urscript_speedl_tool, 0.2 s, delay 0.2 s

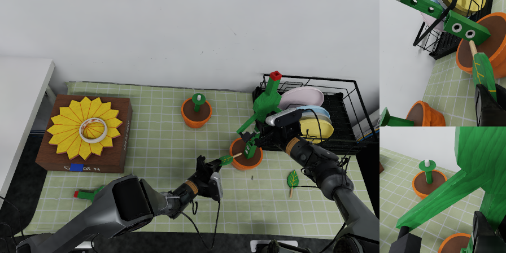R 268 627 358, -35 54 77, 91 0 42, 16. L 159 790 283, 69 25 68, 25 80 -55, 6. Camera 893, 7 88 47, 100 -8 0

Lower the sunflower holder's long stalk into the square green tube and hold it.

speedl(in_tool([-0.006, -0.001, 0.000, 0.00, 0.00, 0.00]), a=5) # right
rq_move(255) # right
speedl(in_tool([0.000, 0.000, 0.000, 0.00, 0.00, 0.00]), a=5) # left
rq_move(255) # left
